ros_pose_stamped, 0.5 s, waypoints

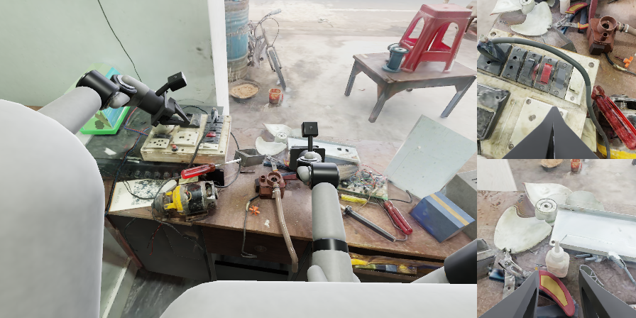R 634 -135 105, 86 4 -50, 4 -100 0, 36. L 618 218 233, 18 -69 -70, -97 -26 0, 0. Base. Camera 64 61 639, 71 0 -71, 1 -100 1
right_pose: {position: {x: 0.6337, y: -0.1354, z: 0.1053}, orientation: {x: -0.866, y: -0.015, z: -0.499, w: 0.011}}
right_gripper: {position: 0.0364}
left_pose: {position: {x: 0.6177, y: 0.2177, z: 0.2331}, orientation: {x: 0.731, y: -0.563, z: 0.305, w: 0.234}}
left_gripper: {position: 0.0000}
base: {forward: 0.0000, left: 0.0000, turn_left: 0.000}

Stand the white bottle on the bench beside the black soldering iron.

right_pose: {position: {x: 0.6783, y: -0.1338, z: 0.0675}, orientation: {x: -0.867, y: -0.017, z: -0.498, w: 0.008}}
right_gripper: {position: 0.0375}
base: {forward: -0.0002, left: -0.0001, turn_left: 0.000}
